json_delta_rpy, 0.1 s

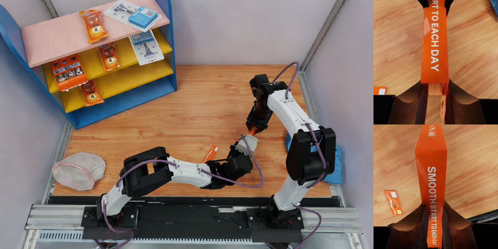R 316 -242 119, 14 -8 -99, -50 -86 0, 17. L 239 -198 87, 82 -47 -33, -50 -86 -2, 17. Camera -159 0 965, 51 2 -86, 1 -100 -2

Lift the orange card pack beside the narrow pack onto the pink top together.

{"right": {"grip": 0.00}, "left": {"grip": 0.00}}
